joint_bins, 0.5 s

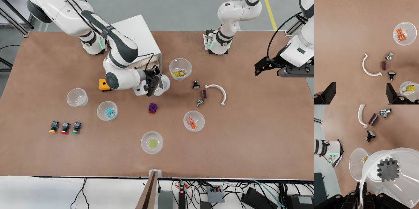R joints 8 30 38 -94 31 117 -24, 409 30 275, -46 55 -70, 58 -41 -70, 8. L joints 1 -6 -7 -96 2 90 -4, 519 492 485, 0 3 -100, -1 -100 -3, 89. Camera 844 38 1050, -31 -2 -95, -1 100 -2

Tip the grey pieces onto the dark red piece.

128 168 125 150 133 130 107 22 128 128 128 128 128 128 128 255
